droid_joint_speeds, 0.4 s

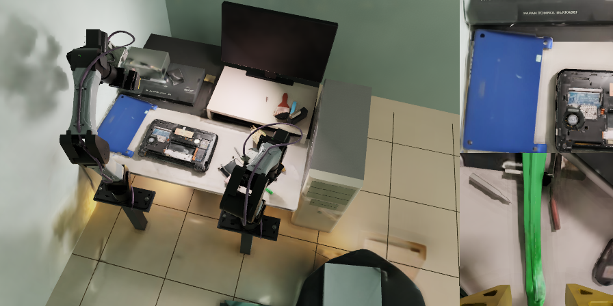R joints -12 65 35 -59 -3 -74, 152 -255 46, 2 5 -100, 88 -47 0, 29. L joints 13 77 97 -83 6 11, 275 276 306, 47 -1 -88, 1 -100 1, 94. Camera -473 -274 1284, 49 12 -86, 23 -97 0

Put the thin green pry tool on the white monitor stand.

[0.05, 0.03, -0.10, 0.13, 0.00, 0.05, 0.70, 0.00, 0.00, 0.00, 0.00, 0.00, 0.00, 0.00]
